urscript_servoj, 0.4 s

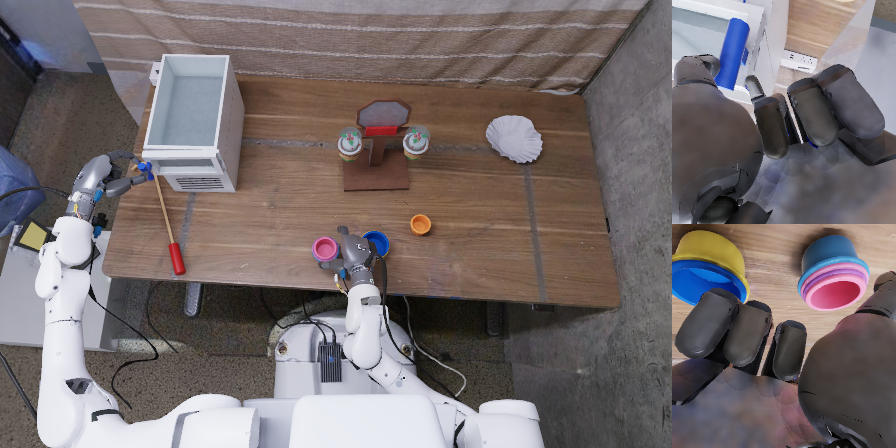R joints -63 -9 -53 -124 -93 -57 40, 432 48 81, 20 37 -91, -88 48 0, 93, tips -63 -111 232, -67 -222 232, -22 -142 136, 2 -144 130, 17 -149 127. L joints 69 66 -17 -81 -11 -10 -12, 585 535 241, 40 -52 -75, 79 62 0, 28, tips -72 151 214, -71 188 216, -40 149 120, -16 154 117, 1 158 112. Camera 50 49 1221, 38 0 -93, 2 -100 1
servoj([-1.0975, -0.1602, -0.9279, -2.1666, -1.6298, -0.9982, 0.6993]) # right
rq_move(7) # right
set_thumb([-0.063, -0.111, 0.232]) # right
set_index([-0.067, -0.222, 0.232]) # right
set_middle([-0.022, -0.142, 0.136]) # right
set_ring([0.002, -0.144, 0.130]) # right
set_little([0.017, -0.149, 0.127]) # right
servoj([1.2101, 1.1590, -0.3000, -1.4133, -0.1937, -0.1776, -0.2104]) # left
rq_move(180) # left
set_thumb([-0.072, 0.151, 0.214]) # left
set_index([-0.071, 0.188, 0.216]) # left
set_middle([-0.040, 0.149, 0.120]) # left
set_ring([-0.016, 0.154, 0.117]) # left
set_little([0.001, 0.158, 0.112]) # left

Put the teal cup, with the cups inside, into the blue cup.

rq_move(0) # right
servoj([1.1739, 1.1589, -0.2714, -1.3912, -0.1927, -0.1844, -0.2147]) # left
rq_move(181) # left
